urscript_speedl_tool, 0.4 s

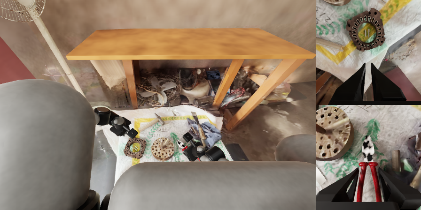R 182 729 315, -31 86 41, 81 1 59, 51. L -201 636 376, 0 100 1, -57 1 -82, 13. Base. Camera 761, 0 72 70, 100 0 0

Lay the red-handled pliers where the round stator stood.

speedl(in_tool([0.133, 0.047, 0.019, -0.29, -0.02, 0.48]), a=5) # right
rq_move(226) # right
speedl(in_tool([0.000, 0.000, 0.000, 0.00, 0.00, 0.00]), a=5) # left
rq_move(217) # left
set_base([0.000, 0.000, -0.006])
